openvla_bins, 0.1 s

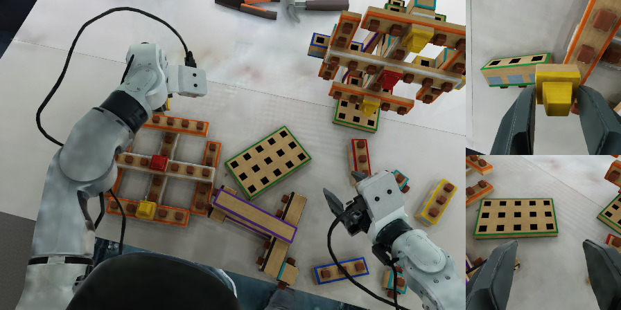R 183 50 571, -39 -55 74, 87 -47 11, 55. L -147 -108 689, -9 20 98, 7 98 -19, 30. Camera 687, 0 -38 -92

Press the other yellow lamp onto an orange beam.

121 127 129 124 128 120 171 127 125 129 133 129 119 0
